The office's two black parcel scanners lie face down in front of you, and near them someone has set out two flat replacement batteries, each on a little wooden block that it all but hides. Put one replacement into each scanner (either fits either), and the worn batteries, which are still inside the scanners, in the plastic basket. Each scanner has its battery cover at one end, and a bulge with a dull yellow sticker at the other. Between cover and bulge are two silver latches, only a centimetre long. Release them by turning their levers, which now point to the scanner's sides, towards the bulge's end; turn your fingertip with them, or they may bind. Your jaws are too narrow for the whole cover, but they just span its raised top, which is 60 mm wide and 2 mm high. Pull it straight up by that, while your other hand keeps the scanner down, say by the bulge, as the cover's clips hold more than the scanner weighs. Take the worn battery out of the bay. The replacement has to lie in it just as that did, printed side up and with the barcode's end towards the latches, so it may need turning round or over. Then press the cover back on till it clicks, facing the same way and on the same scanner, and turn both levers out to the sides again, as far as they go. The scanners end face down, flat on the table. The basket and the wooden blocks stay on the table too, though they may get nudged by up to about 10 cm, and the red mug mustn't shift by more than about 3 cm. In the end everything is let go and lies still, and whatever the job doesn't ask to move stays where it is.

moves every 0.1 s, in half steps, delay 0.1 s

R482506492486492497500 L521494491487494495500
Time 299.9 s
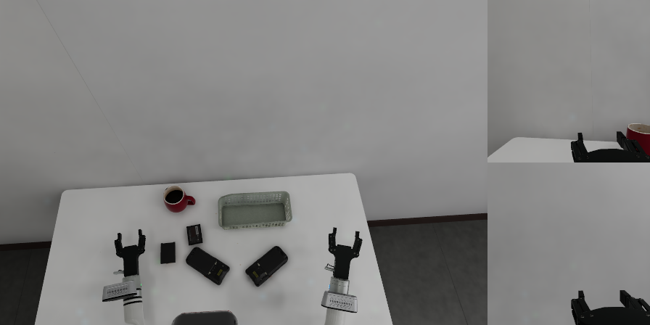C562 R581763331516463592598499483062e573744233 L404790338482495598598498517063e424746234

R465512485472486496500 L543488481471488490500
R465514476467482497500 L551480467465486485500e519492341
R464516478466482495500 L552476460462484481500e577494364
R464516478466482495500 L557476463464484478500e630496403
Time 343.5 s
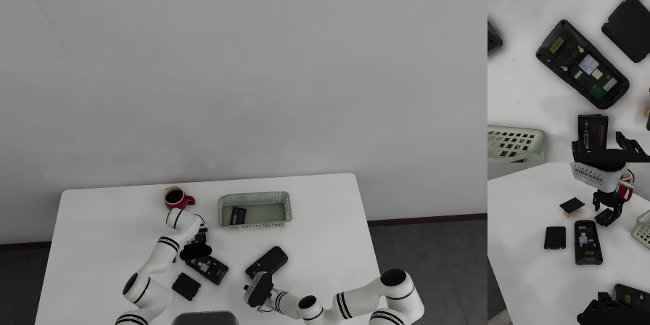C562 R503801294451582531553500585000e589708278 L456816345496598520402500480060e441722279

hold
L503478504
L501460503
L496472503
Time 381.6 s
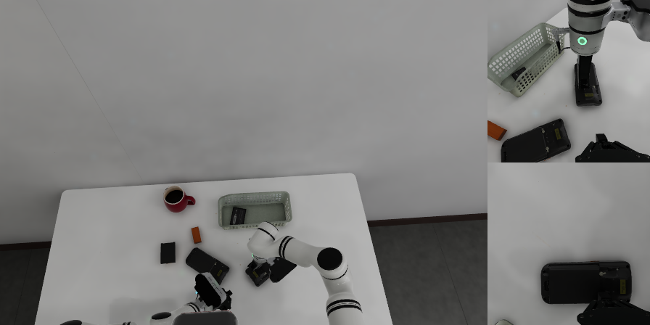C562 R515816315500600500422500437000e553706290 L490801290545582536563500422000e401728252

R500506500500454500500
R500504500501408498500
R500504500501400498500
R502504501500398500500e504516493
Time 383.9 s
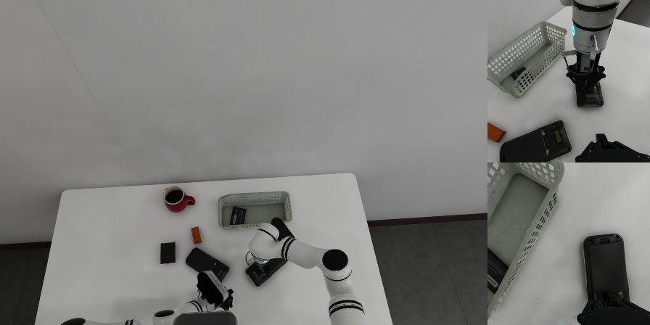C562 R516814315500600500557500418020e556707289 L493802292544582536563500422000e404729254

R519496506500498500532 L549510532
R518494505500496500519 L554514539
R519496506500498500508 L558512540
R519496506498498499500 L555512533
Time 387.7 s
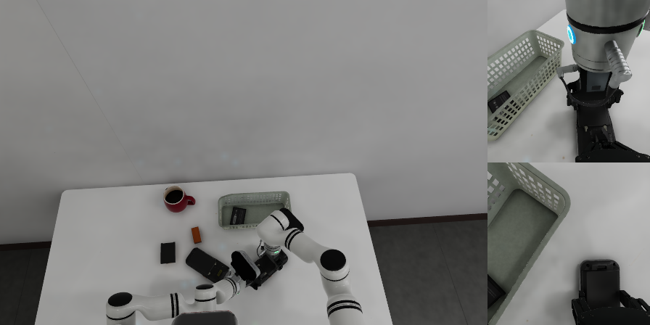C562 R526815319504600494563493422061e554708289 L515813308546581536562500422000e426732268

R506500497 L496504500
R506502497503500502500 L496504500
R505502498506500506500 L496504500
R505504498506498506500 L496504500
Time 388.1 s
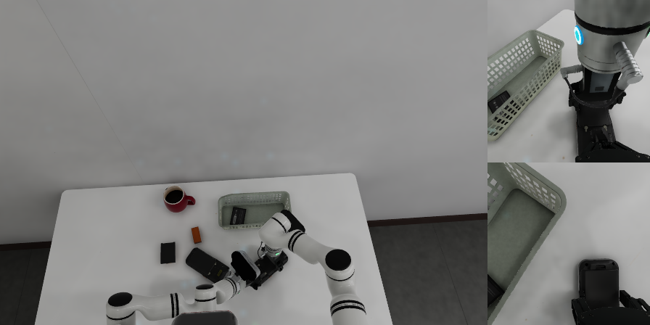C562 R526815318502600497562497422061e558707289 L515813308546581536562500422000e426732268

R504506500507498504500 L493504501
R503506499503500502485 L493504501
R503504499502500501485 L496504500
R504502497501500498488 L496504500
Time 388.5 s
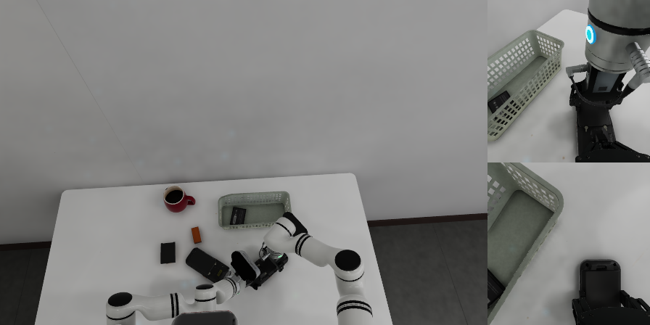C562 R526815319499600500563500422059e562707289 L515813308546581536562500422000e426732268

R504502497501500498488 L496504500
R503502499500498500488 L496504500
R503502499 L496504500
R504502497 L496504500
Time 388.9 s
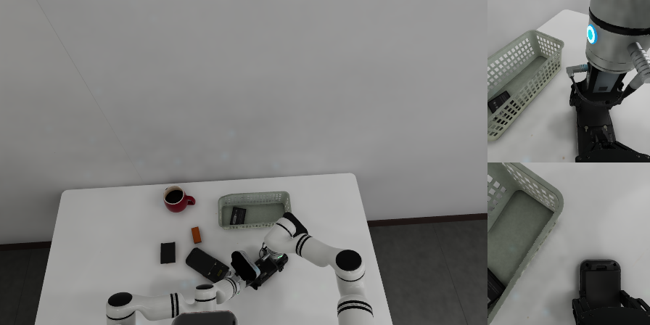C562 R526815319499600500563501422059e563707289 L515813308546581536562500422000e426732268

R504502497 L496504500
R504502497 L496504500
R503502499 L496504500
R503502499 L496504500
R504502497 L496504500
R504502497 L496504500
R503502499 L496504500
R503502499 L496504500
R503502499 L496504500
R504502497 L496504500
R504502497 L496504500
R503500499 L496504500
R503496499 L496504500
R504492497 L496504500
R503488499 L494504499
R503484499 L493504501
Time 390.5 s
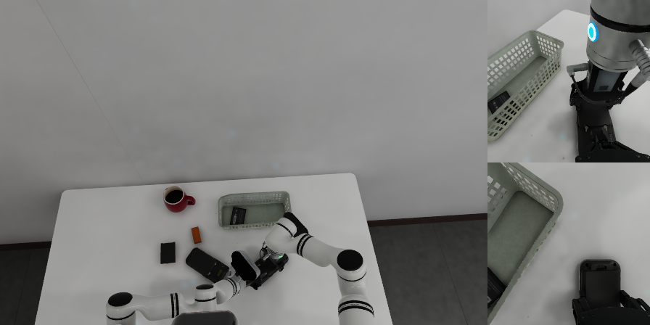C562 R527815319499600500563501422059e564707289 L515813308546581536562500422000e426732268

R501480498 L493504501
R500478500 L493506501
R496476503 L496504500
R494484503 L496504500
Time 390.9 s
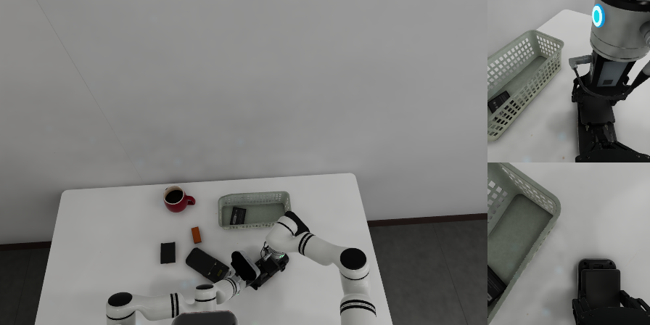C562 R528812318500600500563500422059e565705289 L515813308546581536562500422000e426732268

R494492503 L496504500
R495496502 L496504500
R495496502 L496504500
R496496503 L496504500
R496496503 L496504500
R497498501 L496504500
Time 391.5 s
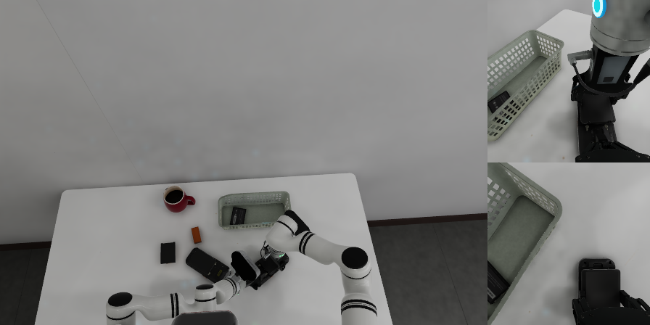C562 R527810318500600500563500422059e565704290 L515813308546581536562500422000e426732268

L496504500
L496504500
L496504500
L496504500
L496504500
L496504500
R517500478 L496492500
R535502453500502500490 L496480500
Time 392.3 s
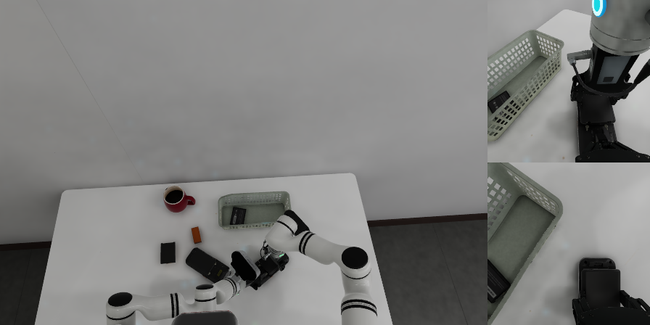C562 R527810317499600500563501422059e566703289 L514813308545582536562500422000e426732268

R537506463 L499480502
R535504467 L488466498502498497500
R538504457 L462454490
R542506455 L458458493502496497500
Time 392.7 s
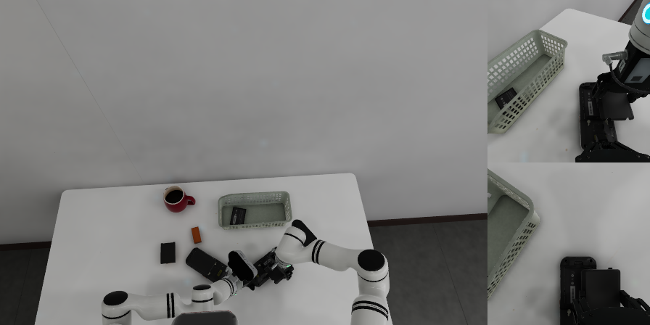C562 R533810309499600500562501422059e575702287 L510809307544582536563500423000e423730268

R534514464501502498490 L452466500504486497514
R531524465 L444466501506478497506
R529524466e529522477 L449470501506478497500
R515526481e515526481 L445482508507478495510
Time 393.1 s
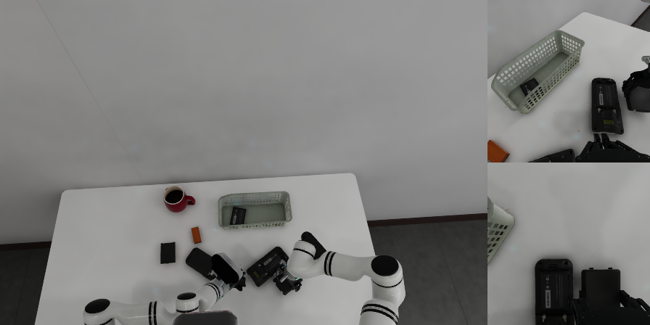C562 R540813301500600501562501421059e582703284 L499803306540581543572502430005e414730263

R508532491 L439488514507476495513e462502462
R503530495 L440494512505478496509e467498470
R503520495 L443490516506480497516
R502512497 L437492517506478497515
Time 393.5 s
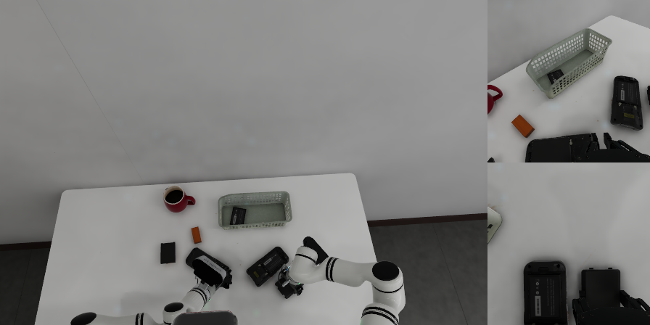C562 R541819300500600501562500421059e583707282 L484801309532578553584503445020e406731254

R501508498 L443494516506478497509
R503506499 L443494516506478497516
R503504499 L440492517507476495515
R502502497 L443492516507478495509
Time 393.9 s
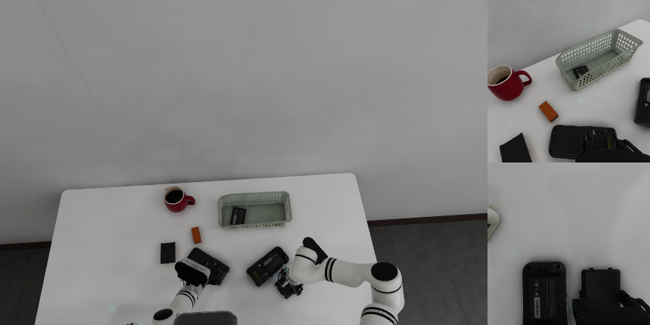C562 R541819300500600501562501421059e583708282 L472801312524576560591504459038e402732247

R502502497498502499514 L444492514505478496516
R502502497 L438492516505476496515
L443492516506480497509
L443494516506480497506
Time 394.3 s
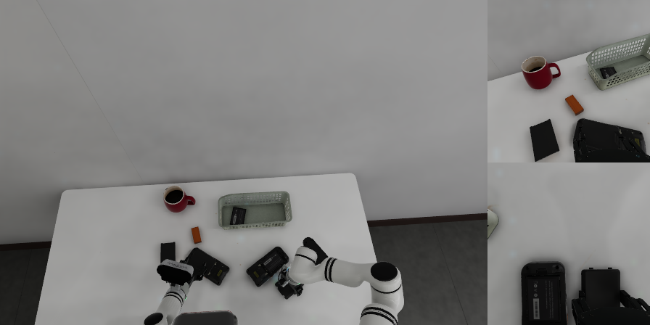C562 R542820300500600500561500421061e583708282 L459801315515573566597503475056e399732239

L437492517507476495505
L443494516506478497500
L449502513506480497500e496498482
L456506512506482497500e499500486
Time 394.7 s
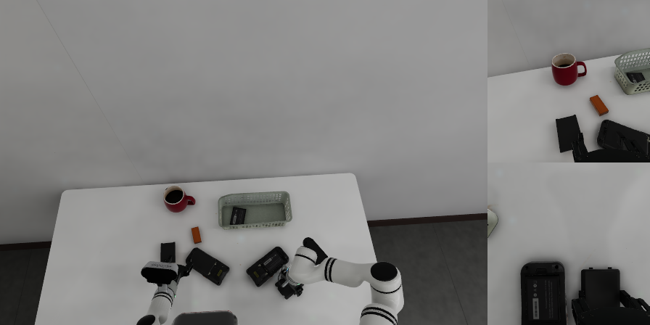C562 R542820299500600500561500421061e582708282 L446801318504571571600502492061e398732233

L463508509505488498500
L472504509505490498500
L484502507504492497500
L494504506504494497500
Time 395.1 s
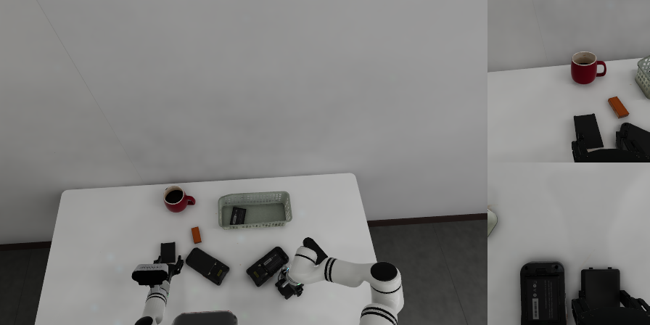C562 R542820299500600500561500421061e582708282 L437803319497569573600502502061e398732230

L497508505504494497500
L498508503502496497500
L500506504502496497500
L499504506504496497500
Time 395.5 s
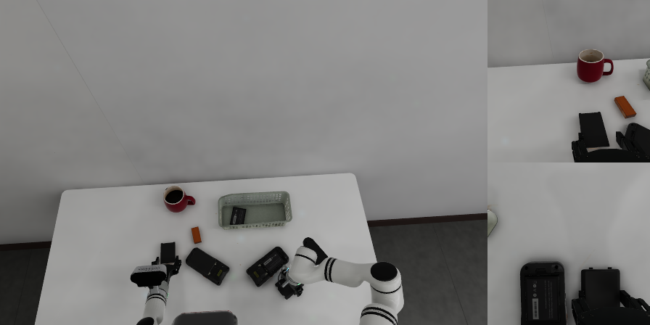C562 R542820299500600500561500421061e582708282 L435806319494568573600501507061e400734228

L500504504504496497500
L500504504504496497500
L504500505
L506496506
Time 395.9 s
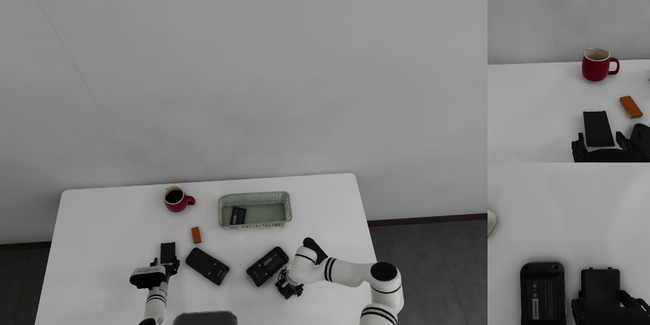C562 R542820299500600500561500421061e582708282 L433808319492567573599501510061e401735227

L508494507
L506494506
L506494506
L508494507
L507496504
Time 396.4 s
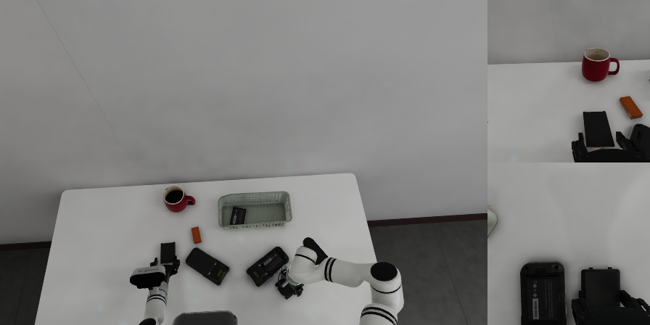C562 R542820299500600500561500421061e582708282 L433807319492567574599501510061e401735227

L505496503
hold
hold
hold
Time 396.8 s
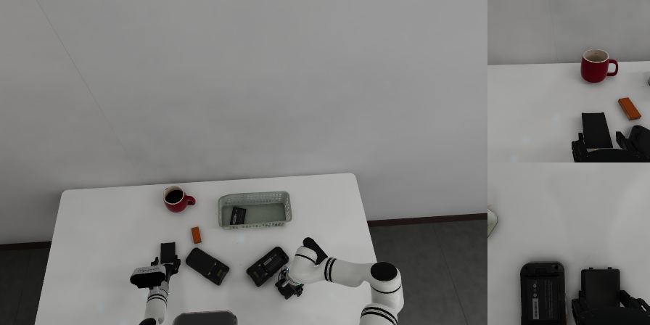C562 R542820299500600500561500421061e582708282 L434807320493567574599500510061e401735227

hold
R500488500
R500476500
R486468524
R471466543
R474476538
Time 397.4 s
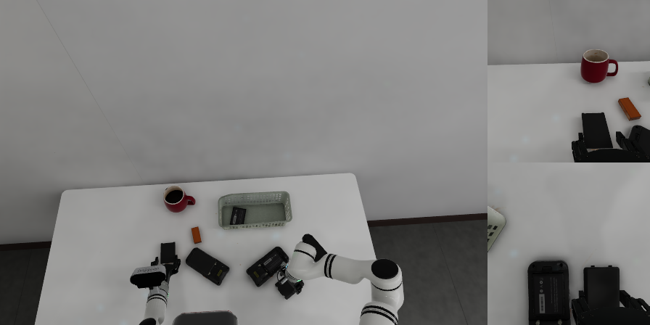C562 R540815302500600500561499421061e581706283 L434807320493567574599500510061e401735227

R475492532500498500495
R474500538500498500495
R467498539
R475500527
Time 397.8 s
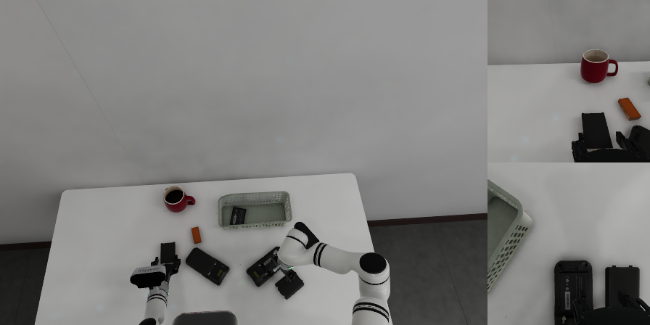C562 R533812311500600500562500421057e574705287 L434807320493567574599500510061e401735227

R485500519
R489500515
R489500515
R488500514
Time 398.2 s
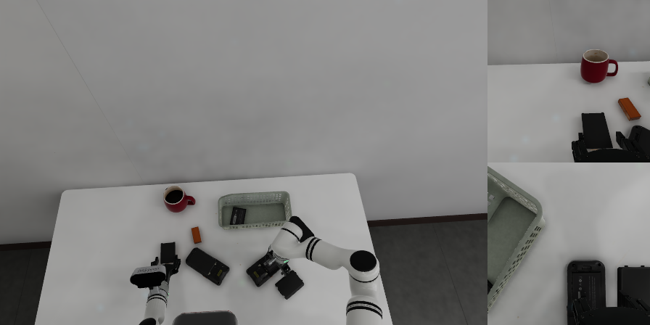C562 R531812315500600500561500421057e570705288 L434807320493567574599500510061e401735227

R490502510
R491502508
R491500511
R491500511
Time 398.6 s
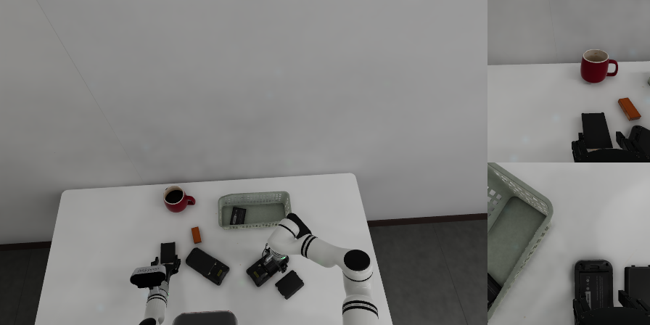C562 R529813317500600500561500421057e567706288 L434807320493567574599500510061e401735227

R494500506
hold
hold
hold
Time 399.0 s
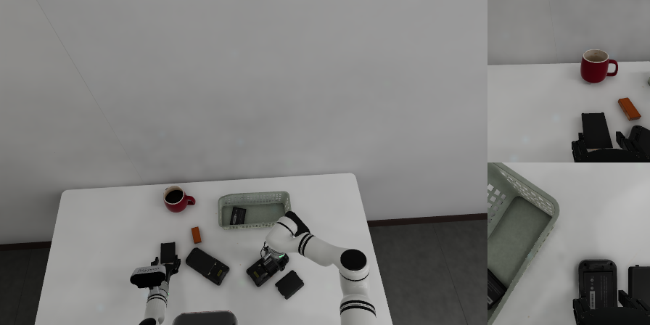C562 R528813318500600500562500421057e564707289 L434807320493567574599500510061e401735227

hold
R500512500
R498522499
R498522499
R501516498
R502510501
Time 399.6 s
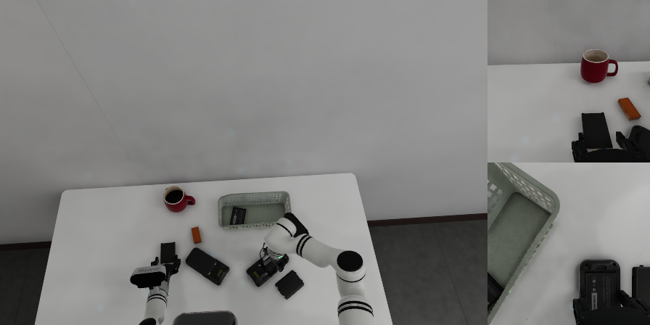C562 R527816318500600500562500421057e563708288 L434807320493567574599500510061e401735227

R502508501
R502506501500500500485
R503504499500500500485
R503502499500500500491
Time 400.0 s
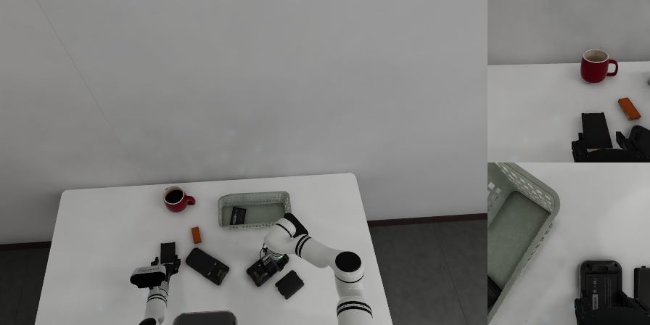C562 R527817318500600500562500421052e563709288 L434807320493567574599500510061e401735227

R503502499500500500491
R503502499500500500491
R503496499
R503492499
R502484501
R502480501
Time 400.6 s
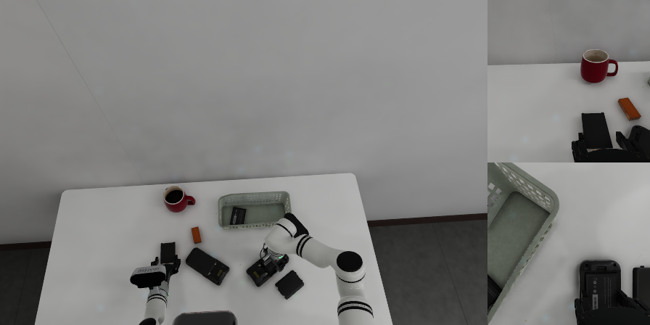C562 R527816318500600500562500421052e563708288 L434807320493567574599500510061e401735227

R499474502
R499470502
R498480503
R500492504
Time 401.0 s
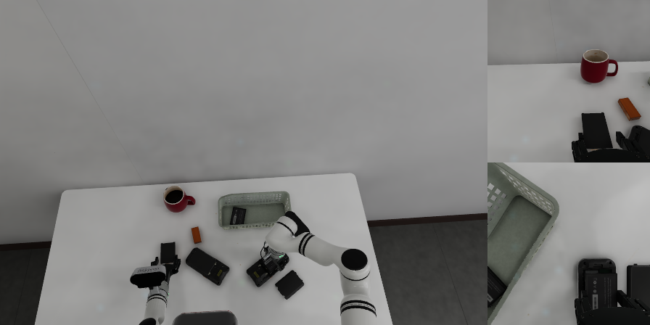C562 R527811318500600500562500421052e565705289 L434807320493567574599500510061e401735227

hold
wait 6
R499478513506486497490
R500456528513474493490
R499448538516468493490
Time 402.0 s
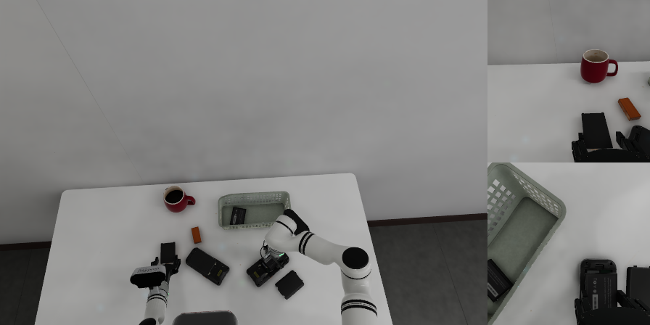C562 R527808320501600503567501425052e565703290 L434807320493567574599500510061e401735227

R502450538516468493490
R501452542516468493490
R502456545516466493490
R501464551516468493490
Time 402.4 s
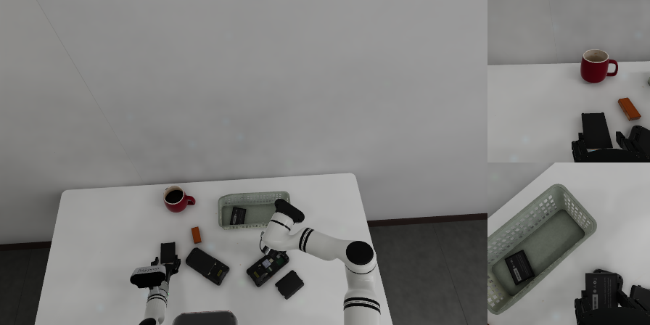C562 R527796329504599516585505447052e566696292 L434807320493567574599500510061e401735227

R499468555516468493490
R499476559517470494490e503498499
R500482562516470495490e504504497
R502494558515470494490
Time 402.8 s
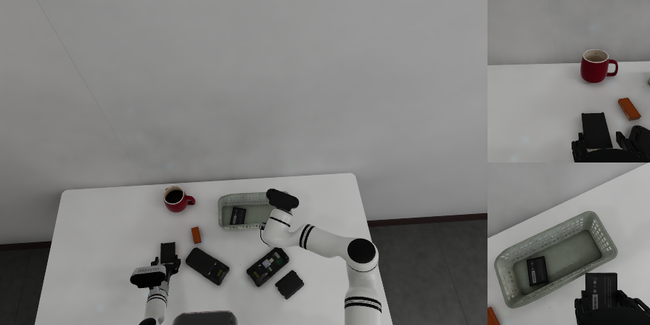C562 R527791341504596528595505470052e566693292 L434807320493567574599500510061e401735227

R501496560515470494490
R501500535509482496490
R498502531508486498490
R497502537509480496490
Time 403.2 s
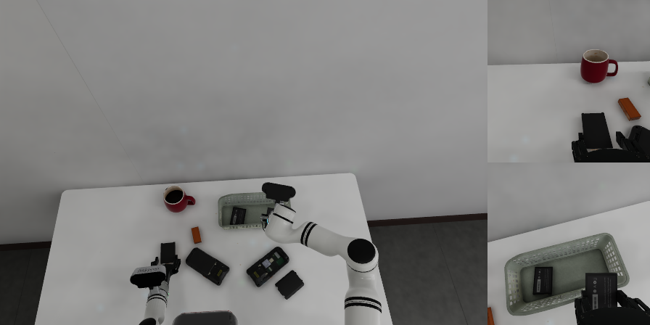C562 R527790350501593536599504487052e566694292 L434807320493567574599500510061e401735227

R500502537509482496490
R501504519504490497490
R500504516503492499490
R499504518505492498490
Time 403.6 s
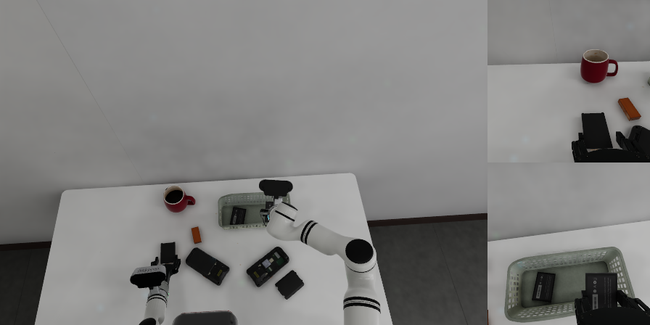C562 R527790357500592540600502497052e565694292 L434807320493567574599500510061e401735227

R498504515505492498490
R499504513503492499490
R501502514503492499490
R499502513503494499490
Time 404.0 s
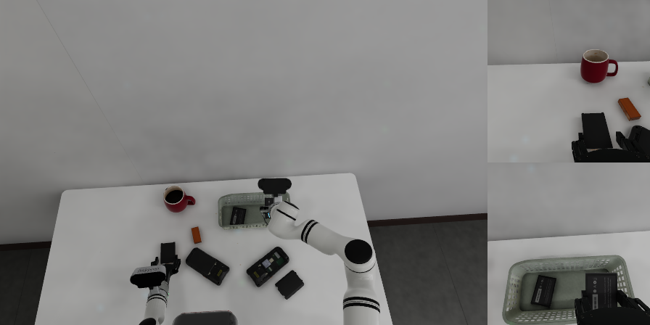C562 R527790360498590543600501502052e565695292 L434807320493567574599500510061e401735227

R498504512503494499490
R500504509503494499490
R499502502
hold
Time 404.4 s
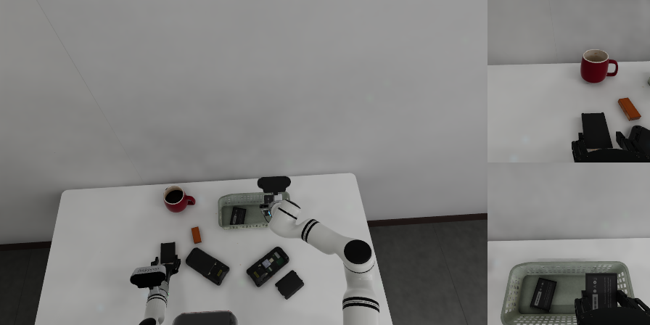C562 R526790362497590544600500506052e565695292 L434807320493567574599500510061e401735227

hold
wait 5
R500526500
R500552500
R500568496498498499490
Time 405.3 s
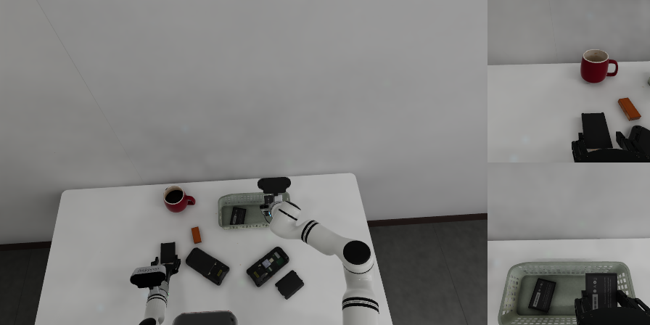C562 R527793362497589545600500507052e564697291 L434807320493567574599500510061e401735227

R497564496
R497540496
R497532496
R497534501
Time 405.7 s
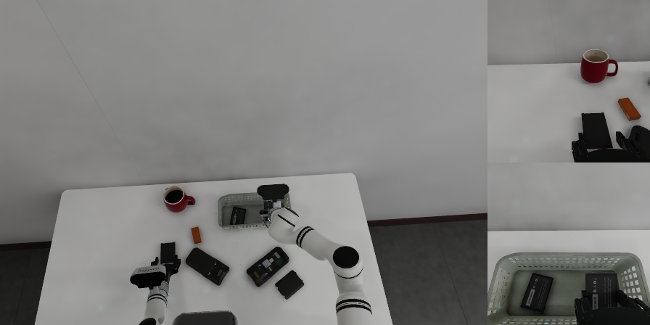C562 R527804362497589545600500508052e560705290 L434807320493567574599500510061e401735227

R497536496
R496528495
R497518496
R499516497
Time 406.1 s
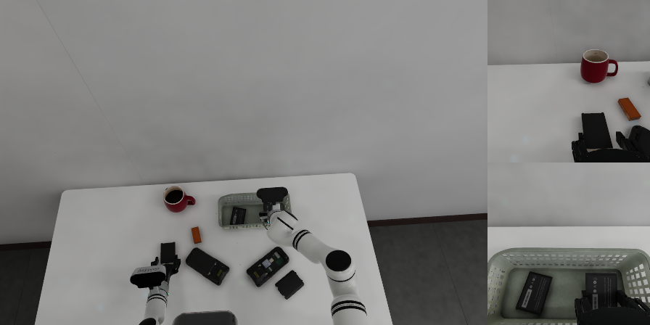C562 R527810362497589545600499508052e557709289 L434807320493567574599500510061e401735227

R498516499
R497516496
R497516498
R497516498
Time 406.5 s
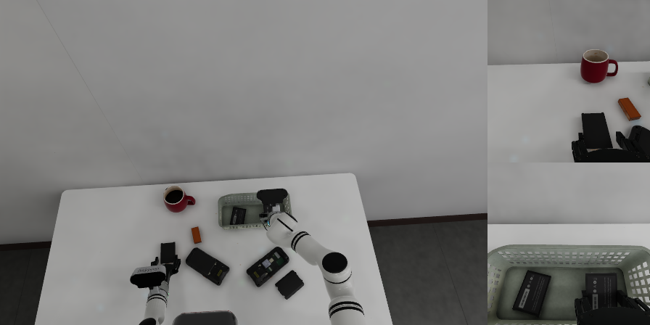C562 R527812362497589545600499508052e556710288 L434807320493567574599500510061e401735227

R497514496
R497508496499500502514
R497504498499500502511
R498502499499500502508
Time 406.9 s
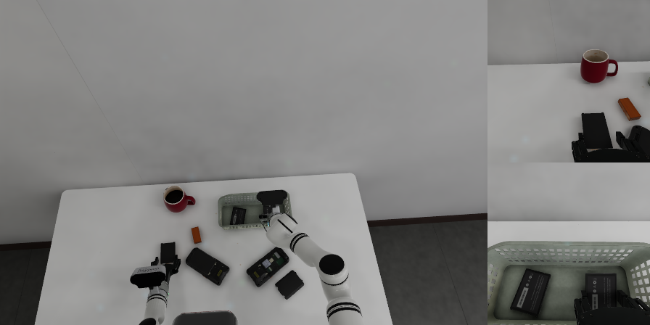C562 R527814362497590544600500508060e554712287 L434807320493567574599500510061e401735227

hold
hold
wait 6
L500512500
L500520500
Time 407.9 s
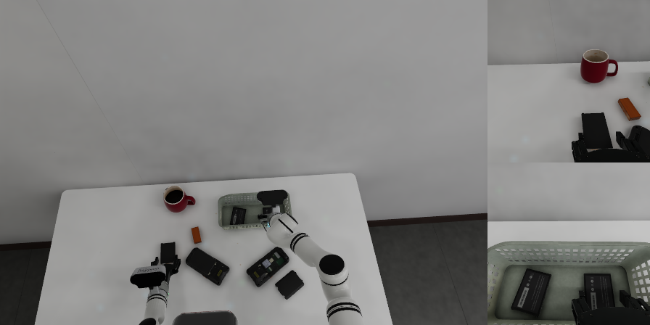C562 R527815362496590544600500508061e554712287 L434808320492567574600500510061e402736227

L500522500
L503518499
L503516499
L503516499
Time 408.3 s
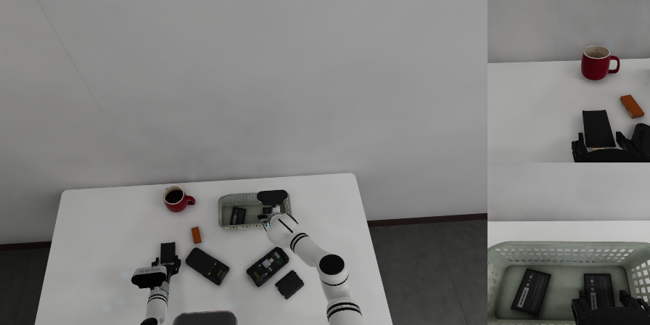C562 R527815362496590544600500508061e554712287 L434811320492567574600500510061e403736227

L501514498
L501514498
L501510498498500499480
L502504497498500499480
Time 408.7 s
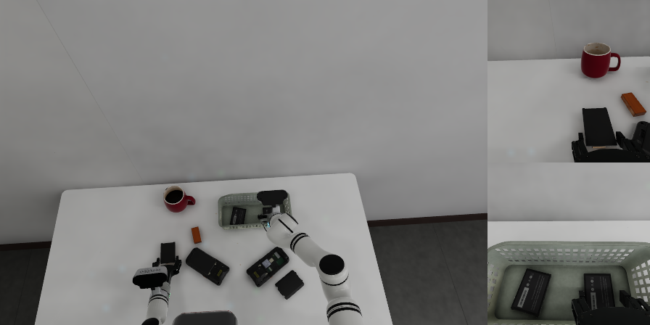C562 R527815362496590544600500508061e554712287 L434813320493567574600500510057e404737227

L503500499500500500487
L500500500500500500489
L502500501500500500489
L500500500500500500489
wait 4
R500470496 L500490500
R500440491 L500480500
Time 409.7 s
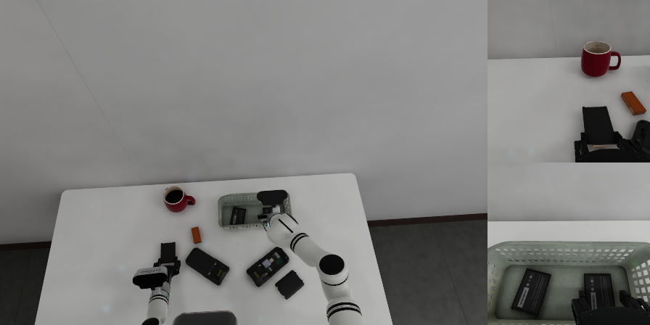C562 R526814361496590544600501508061e555711287 L434813320493567574599500510052e403737227

R507444499 L500482500
R505442498504494497500 L504468497494496494490
R501430489504490500500 L510450494489492487490
R502430485509478505500 L514446499484490480490
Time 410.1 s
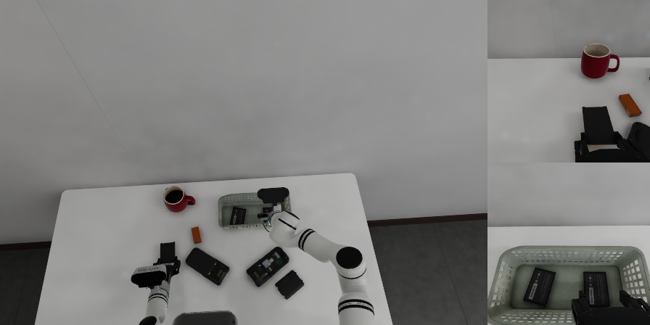C562 R526802359494590544600501510061e565703289 L435808319493570571599497512052e401735229

R505440480513468510500 L512460495477488476490
R505454466512466511500e597482467 L515462497477486476490
R502460460512466511500e589488461 L519464495476488477490
R499472453513468514500 L524466495477488476490
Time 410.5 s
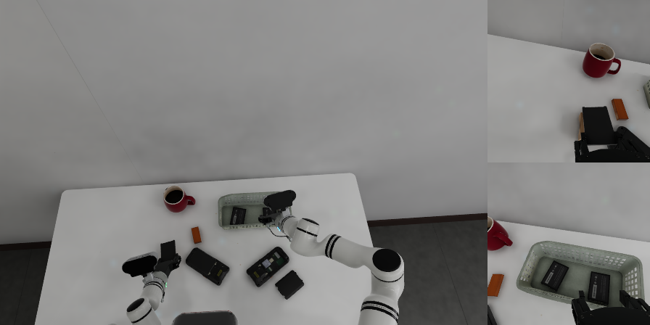C562 R524791353477585548594507533061e582696286 L438800318500581559596482524052e396730237

R495476451513468514500 L524466495477488476490
R495480447512466511500 L529470493477486476490
R494482446512466511500 L531472494477486476490
R495484444511468513500 L533478494475488475490
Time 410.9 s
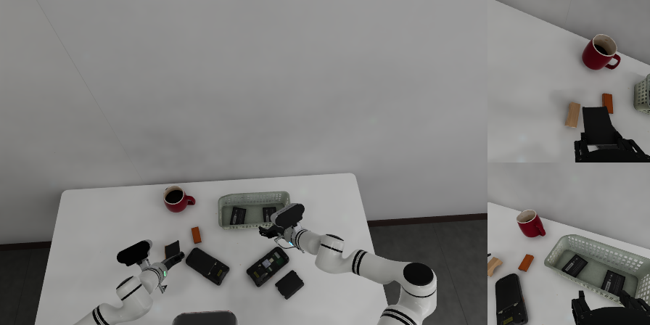C562 R522786342457577547582511557061e595694278 L444793316511589545588471537052e395725246

R495484444513468514500 L533480494475486475490
R493480448513468514500 L536482493477486476490
R491480447511466513500e500458504 L539484492475486475490
R486474451513464514500 L541488493475486475490
